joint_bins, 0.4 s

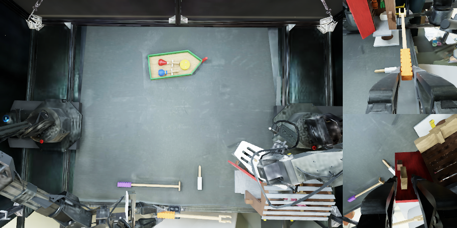R joints 17 -19 24 4 80 142, -104 -208 223, -8 5 -99, -57 -82 0, 20. L joints -51 12 28 -76 -51 51, -267 39 187, -1 -96 -27, -100 1 -1, 16. Camera -6 -1 870, 7 2 -100, 2 -100 -2

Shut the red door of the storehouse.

129 129 128 128 127 129 81 128 128 128 128 128 128 0
